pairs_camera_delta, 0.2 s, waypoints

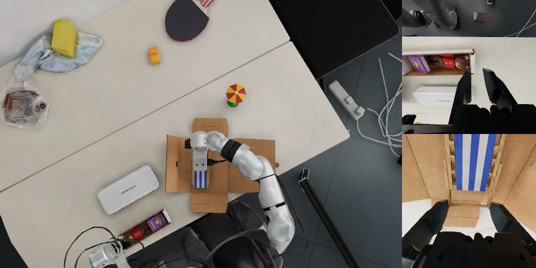R 0 33 1313, 1 7 100, -100 -1 1, 70. L -268 361 1251, -1 14 99, -86 51 -8, 21. Camera 1354, 0 -14 -99

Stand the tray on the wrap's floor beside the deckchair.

R: position x=+1 y=+0 z=+12 rotation rx=-0.4 ry=+0.2 rz=+0.5 grip=-12 | L: position x=+5 y=-1 z=+12 rotation rx=+0.5 ry=+0.4 rz=-0.3 grip=+1
